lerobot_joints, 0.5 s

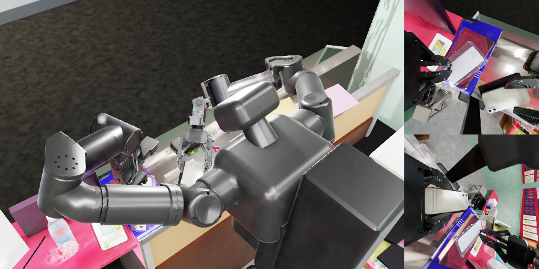R joints 106 -135 -89 -109 -34 7 65, 267 24 56, -51 57 -64, 75 66 0, 74. L joints 36 124 40 -138 101 67 -1, 279 250 76, 0 1 -100, -93 -36 0, 13. Camera -377 522 1153, 52 -43 -74, -64 -77 0
{"right_j1.pos": 106.4, "right_j2.pos": -135.5, "right_j3.pos": -89.1, "right_j4.pos": -109.0, "right_j5.pos": -34.3, "right_j6.pos": 6.6, "right_j7.pos": 65.0, "right_grip.pos": 72, "left_j1.pos": 36.0, "left_j2.pos": 124.3, "left_j3.pos": 40.0, "left_j4.pos": -137.8, "left_j5.pos": 101.2, "left_j6.pos": 67.0, "left_j7.pos": -1.0, "left_grip.pos": 13}

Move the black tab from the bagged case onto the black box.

{"right_j1.pos": 103.4, "right_j2.pos": -134.2, "right_j3.pos": -91.0, "right_j4.pos": -112.4, "right_j5.pos": -37.4, "right_j6.pos": 9.8, "right_j7.pos": 66.0, "right_grip.pos": 60, "left_j1.pos": 32.8, "left_j2.pos": 123.9, "left_j3.pos": 41.3, "left_j4.pos": -138.1, "left_j5.pos": 102.4, "left_j6.pos": 69.1, "left_j7.pos": -3.4, "left_grip.pos": 3}
